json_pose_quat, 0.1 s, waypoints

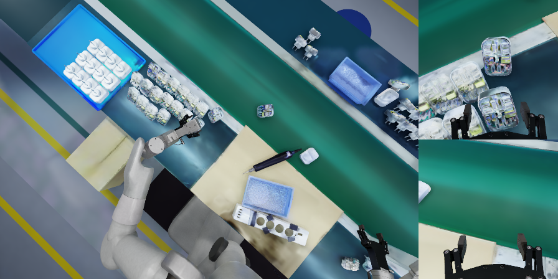R 460 -328 176, 77 23 -60, 26 -97 -3, 71. L 345 500 94, 71 -11 -69, -32 -93 -19, 71. Camera 273 351 916, 8 6 -100, 65 -76 0
{"right": {"position": [0.460, -0.328, 0.176], "rotation": [0.074, -0.887, -0.109, -0.443], "gripper": 0.071}, "left": {"position": [0.345, 0.500, 0.094], "rotation": [0.023, -0.900, 0.189, -0.392], "gripper": 0.071}}

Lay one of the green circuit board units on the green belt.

{"left": {"position": [0.360, 0.495, 0.083], "rotation": [0.027, -0.897, 0.198, -0.394]}}
